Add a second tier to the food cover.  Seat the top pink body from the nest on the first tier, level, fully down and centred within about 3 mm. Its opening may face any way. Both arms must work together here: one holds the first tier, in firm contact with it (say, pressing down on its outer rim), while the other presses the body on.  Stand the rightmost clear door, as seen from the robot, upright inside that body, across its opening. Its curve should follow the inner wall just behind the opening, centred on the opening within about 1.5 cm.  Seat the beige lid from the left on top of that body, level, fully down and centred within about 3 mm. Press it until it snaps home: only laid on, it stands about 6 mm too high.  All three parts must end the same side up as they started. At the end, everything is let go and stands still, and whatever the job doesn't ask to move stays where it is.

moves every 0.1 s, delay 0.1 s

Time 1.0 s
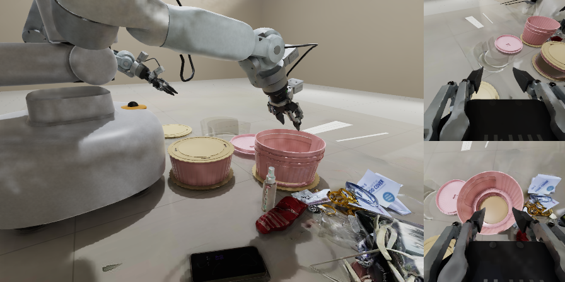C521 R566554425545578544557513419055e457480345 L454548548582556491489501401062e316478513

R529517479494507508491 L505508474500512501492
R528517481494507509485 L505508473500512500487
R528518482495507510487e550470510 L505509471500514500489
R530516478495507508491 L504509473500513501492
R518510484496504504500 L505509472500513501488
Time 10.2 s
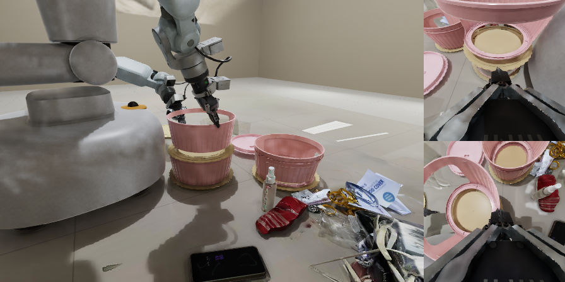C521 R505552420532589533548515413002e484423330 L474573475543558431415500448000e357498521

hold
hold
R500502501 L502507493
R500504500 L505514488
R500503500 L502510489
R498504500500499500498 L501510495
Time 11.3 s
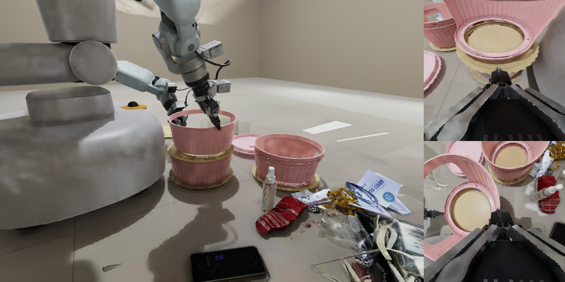C521 R506555420533588533548514414002e484425331 L476579470543557430415501448000e361500517

R495505499 L496508503
R496505500 L495508503
R496506500 L494508503
R496506501 L494508503
R496505501 L494508503
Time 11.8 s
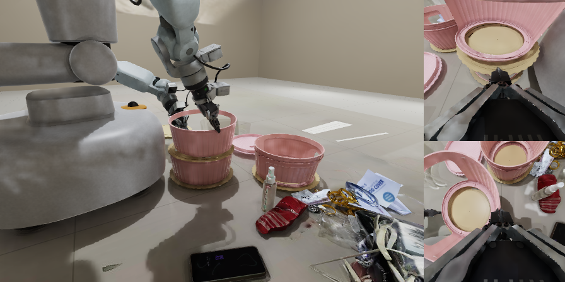C521 R506556419534588533548514413003e484426331 L477579470544556430415501448000e362500517

R495505502 L494508503
R494504501 L494508503
R494504501 L494508503
R494504500 L494508503
R493504499 L494508503
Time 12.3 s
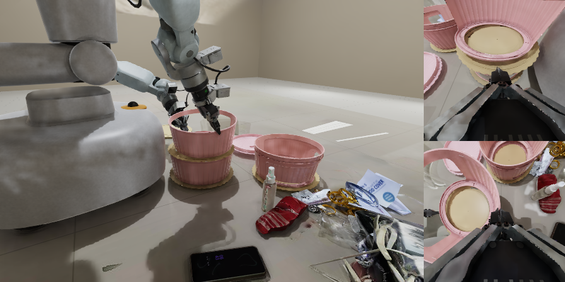C521 R506558419534588533548514413003e484427331 L477579470544556430415501448000e362500517

R493504500 L494508503
R494503500 L494508503
R494503500 L494508503
R494503501 L494508503
R494502501 L494508503
R494502501 L494508503
R494502501 L494508503
R494502501 L494508503
R494502501 L494508503
R494502501 L494508503
R495502501 L494508503
R495502501 L494508503
R495502501 L494508503
R495502501 L494508503
R495502501 L494508503
R495499502 L494508503
R496496504 L494508503
R493497503 L494508503
R492498502 L494508503
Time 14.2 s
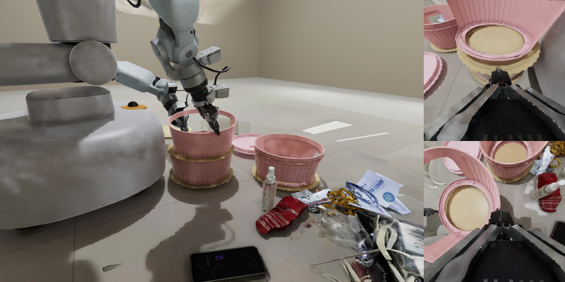C521 R505558419534588532548514413003e484427331 L477579470544556430415502448000e362500517

R492499501 L494508502
R494501500 L494508502
R499502499 L494508503
R502502497 L494508503
R501503496 L494508502
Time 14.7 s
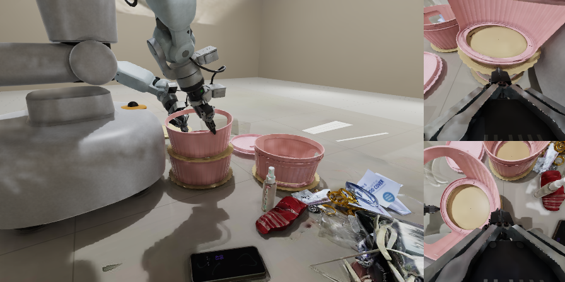C521 R502558420532588534548515414003e484427331 L477579470544556430415502448000e362500517

R501503496 L494508503
R501504495 L494508503
R500504495 L494508503
R500503495 L494508502
R500503495 L494508503
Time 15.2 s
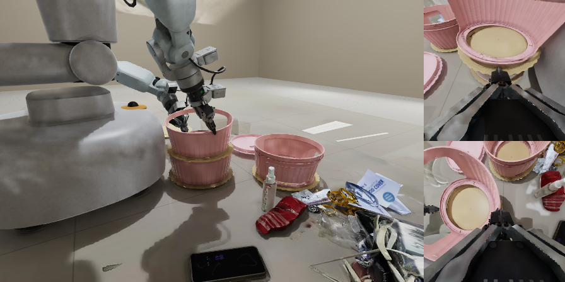C521 R503558419533588534549515414003e484427331 L477579470544556430415502448000e362500517

R500503495 L494508503
R500503495 L494508503
R500503495 L494508502
R500503495 L494508503
R500503495 L494508503
R500503495 L494508502
R500503495 L494508503
R500503495 L494508503
R500503495 L494508502
R500503495 L494508502
R501499496 L494508503
R502496497 L494508503
R504494498498500502497 L494508503
R507493500497500503497 L493508502
R510493501497500503497 L494508502
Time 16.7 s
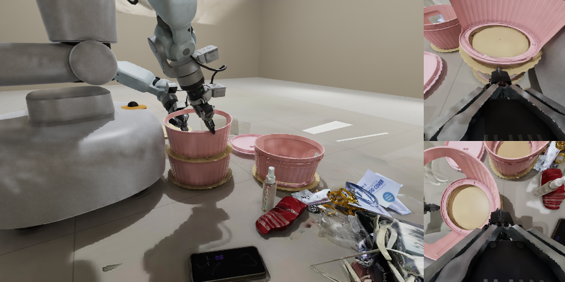C521 R502557419530590533548515414003e484426331 L477579470544556430415502448000e362500517

R510493501497500503497 L494508502
R509495500 L493508502
R507497499 L494508502
R505499498 L494508502
R505499498 L494508502
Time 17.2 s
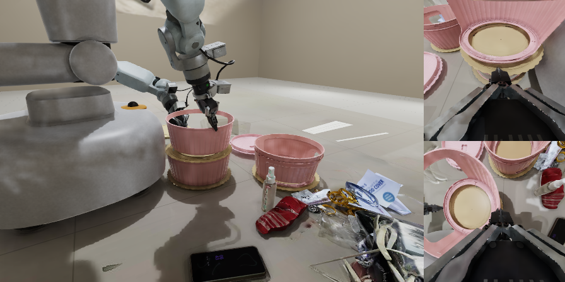C521 R503555420526592530548515414002e484425331 L477579470544556430415502448000e362500517

R504499498 L494508502
R504499498 L494508502
R505499498 L494508502
R505499498 L493508502
R504499498 L493508502
R504499498 L494508502
R505499498 L494508502
R505499498 L494508502
R504499498 L494508502
R502499497499501498498 L494503502
R500500496 L495500502
R499501496 L496499502
R500501495 L495497501
R499501495498500498498 L494495500
R499501495 L496495500
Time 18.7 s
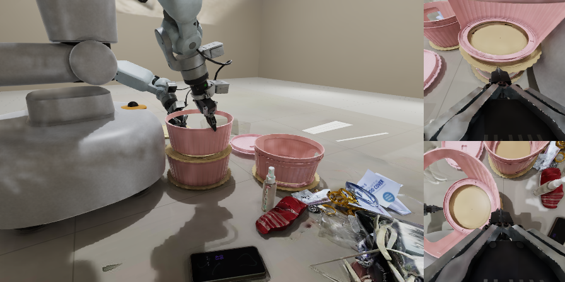C521 R503555420527591530548514413002e484425331 L475579471543558431415500447000e361499518

R500503496 L498494500
R501504497 L497493500
R502504497 L496494500
R501503497 L499495499
R501502497 L501495499
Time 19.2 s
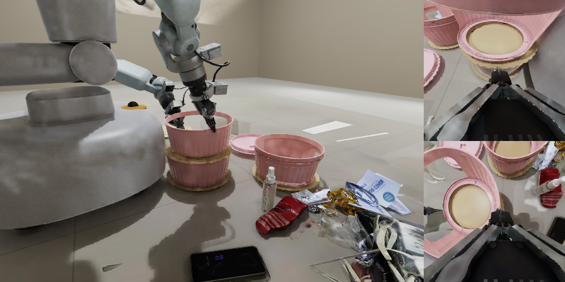C521 R502556419528591529548512413002e484426331 L473579471543559431415500448000e358499518

R501501497 L502495499
R501501497 L502496499
R501501497 L502496499
R501501497 L502496499
R501501497 L502496499
R501501497 L502496499
R501501497 L502496499
R501500498 L501497500
R501500498 L500498500
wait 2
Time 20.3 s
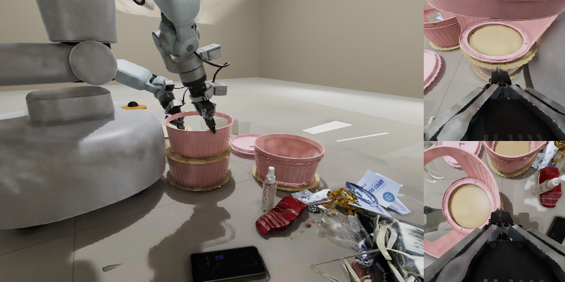C521 R502557419528592528548512413002e484426331 L473578471543558431415500448000e358499518

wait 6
R501493501
R501487501
R498484501500502500498
R495484502501504500498
R489491500502508500498
R486497498501510501498
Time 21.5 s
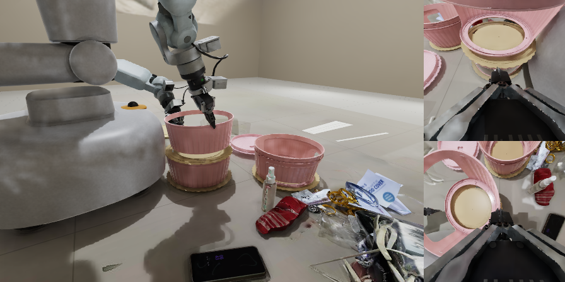C521 R502551416531592526544510411002e484422330 L473577471543558431415500448000e358499518

R483501499501509502498
R491499504502504500498
R492500502501504501498
R493500501501505500498
R490500502502505500498
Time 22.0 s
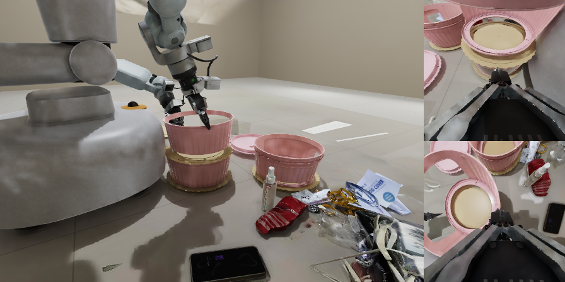C521 R498552414534592521532510406002e484424330 L473577471543558431415500448000e358499518

R490500502501505501498
R491499502501505501498
R493499503502504500498
R494499503
R497499504
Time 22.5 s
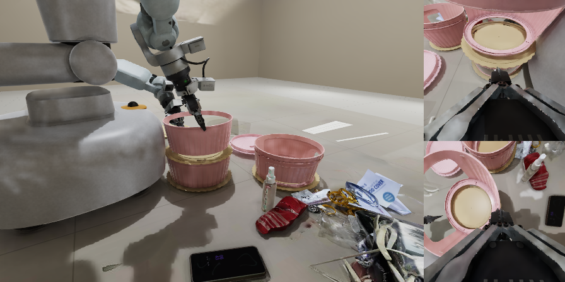C521 R495552412535592519524511404002e484426331 L473577471543558431415500448000e358499518

R498498506
R499498505
R499498505
R499498505
R499498505
R499498505
R499498505
R499499504
R500499503
hold
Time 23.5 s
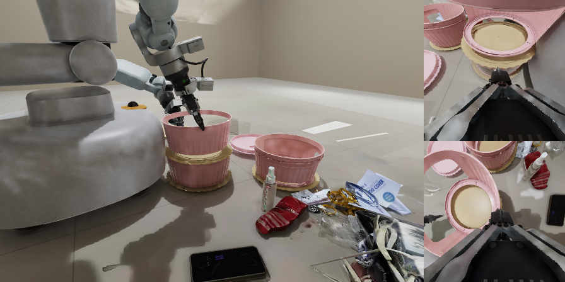C521 R494552413535592520524511404002e484426331 L473577471543558431415500448000e358499518

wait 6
R500502499500501501498 L502501493
R499503499500502501498 L503502488
R500503498 L502502487
R500504497500502501498 L500506493
R499505496 L500508498
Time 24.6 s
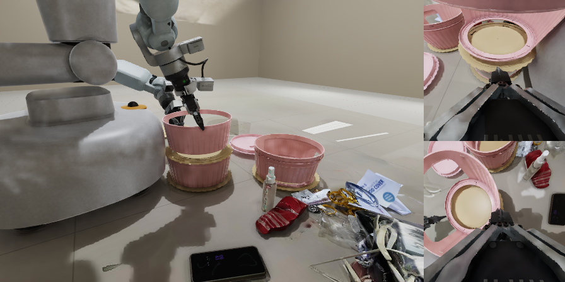C521 R494553414534592520522513403002e484426331 L474578468543558431415501448000e358499517

R500504497500501501498 L499507499
R500505497 L500506501
R500506497 L500508501
R500505497 L498509502
R499505499 L497508502
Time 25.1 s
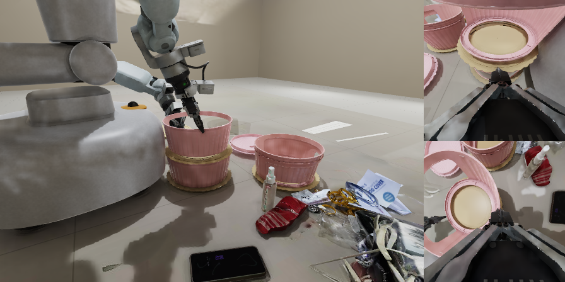C521 R494554413534592520521513403002e484427331 L474579467544557430415501448000e359500516

R499507499 L496508502
R498506499 L496508502
R497504499 L496508501
R496503499 L495508501
R496503499 L495508501
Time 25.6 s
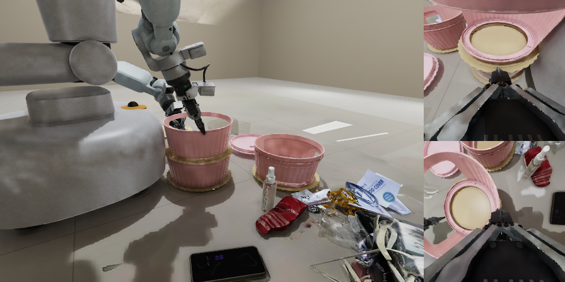C521 R495556413534592520521513403002e484428331 L475579468544556430415502448000e359500516

R496503499 L495508501
R496502499 L495508501
R496502499 L495508501
R496502499 L495508501
R496502499 L496508501
R496502499 L496508501
R496502499 L495508501
R496502499 L495508501
R496502499 L495508501
R496504499 L495508501
R496505499 L495508501
R495506500 L495508501
R494506500 L495508501
R493505500 L495508501
R495503499 L495508501
R495503499 L495508501
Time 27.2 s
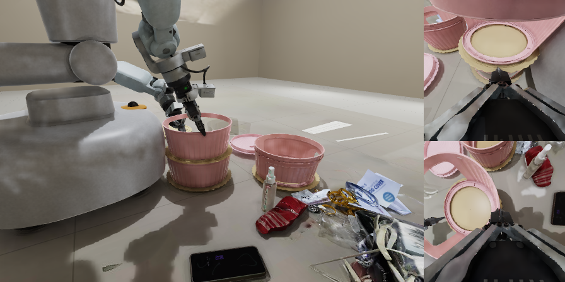C521 R495557413535592520521513403003e484429331 L475579468544556430415502448000e359500516

R495503499 L495508501
R495503499 L495508501
R495503499 L495508501
R495503499 L495508501
R495503499 L495508501
R495503499 L495508501
R495503499 L495508501
R495503499 L495508501
R495503499 L495508501
R495503499 L495508501
R497504499500498501498 L495508501
R500506500500496501498 L495508501
R499505500500496501498 L495508501
R498503499 L495508501
R497503499 L495508501
R497503499 L495508501
